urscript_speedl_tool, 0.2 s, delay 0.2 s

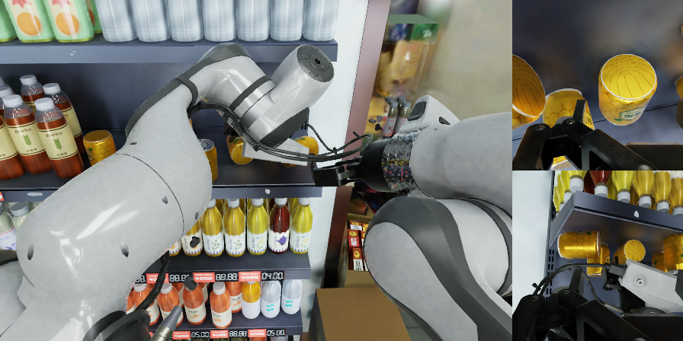R 142 332 483, -34 56 75, -91 0 -41, 88. L -18 401 702, -32 74 59, -95 -28 -17, 89. Camera 474, 0 57 82, 100 0 0

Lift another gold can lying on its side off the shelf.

speedl(in_tool([0.000, 0.000, 0.000, 0.00, 0.00, 0.00]), a=5) # right
rq_move(2) # right
speedl(in_tool([0.000, 0.005, 0.102, -0.01, 0.01, 0.00]), a=5) # left
rq_move(1) # left
